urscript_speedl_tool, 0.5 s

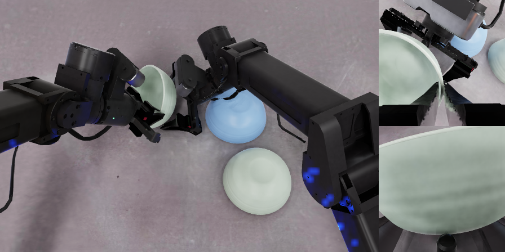R -55 590 371, -78 62 -9, -9 2 100, 88. L -60 518 314, 62 71 33, 62 -18 -76, 6. Camera 604, 0 87 49, 100 0 0

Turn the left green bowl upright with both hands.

speedl(in_tool([0.013, -0.007, -0.051, 0.01, -0.01, 0.01]), a=5) # right
rq_move(0) # right
speedl(in_tool([-0.029, -0.012, -0.075, 0.10, -0.22, 0.02]), a=5) # left
rq_move(255) # left
